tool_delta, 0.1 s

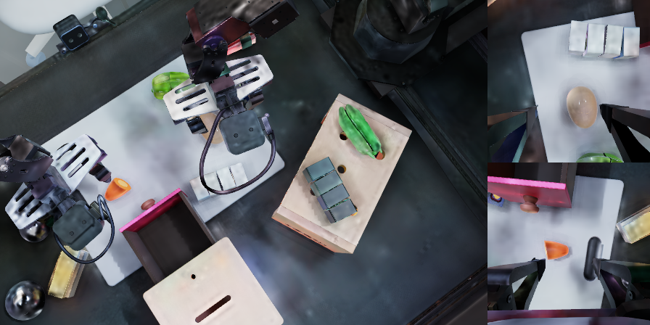R -236 721 85, 20 98 -9, -73 9 -68, 59. L -25 701 202, 7 98 -21, -91 -3 -41, 61. Camera 794, 1 98 18, 100 -1 0

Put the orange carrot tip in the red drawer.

R500500500500500500501 L492494510504500497501
